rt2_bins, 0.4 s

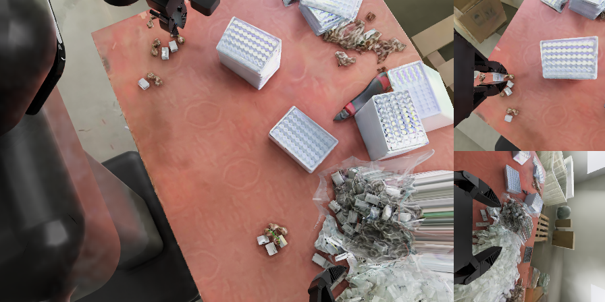R 367 -339 188, 79 21 -57, 25 -97 0, 94. L 298 339 66, 1 -4 -100, -86 -52 1, 16. Camera 167 -207 952, 12 24 -96, 90 -44 0

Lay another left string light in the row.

0 128 128 128 128 128 128 0 101 129 143 129 123 112 231
